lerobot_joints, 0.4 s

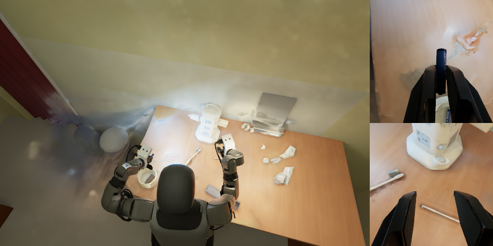R joints -43 -24 -9 -18 -39 85 76, 348 -191 152, 68 28 -68, 38 -93 -1, 38. L joints -22 62 7 -28 -79 74 17, 288 177 113, 62 -29 -73, -43 -91 0, 10. Camera -128 -25 1074, 56 3 -83, 5 -100 0
{"right_j1.pos": -42.9, "right_j2.pos": -24.3, "right_j3.pos": -9.1, "right_j4.pos": -17.9, "right_j5.pos": -38.9, "right_j6.pos": 85.3, "right_j7.pos": 75.7, "right_grip.pos": 47, "left_j1.pos": -22.3, "left_j2.pos": 62.4, "left_j3.pos": 7.1, "left_j4.pos": -28.0, "left_j5.pos": -79.5, "left_j6.pos": 74.2, "left_j7.pos": 17.1, "left_grip.pos": 12}

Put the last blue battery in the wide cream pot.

{"right_j1.pos": -42.9, "right_j2.pos": -24.3, "right_j3.pos": -9.1, "right_j4.pos": -17.9, "right_j5.pos": -38.9, "right_j6.pos": 85.3, "right_j7.pos": 75.7, "right_grip.pos": 47, "left_j1.pos": -14.8, "left_j2.pos": 65.5, "left_j3.pos": 21.3, "left_j4.pos": -34.1, "left_j5.pos": -93.5, "left_j6.pos": 77.8, "left_j7.pos": 22.5, "left_grip.pos": 0}
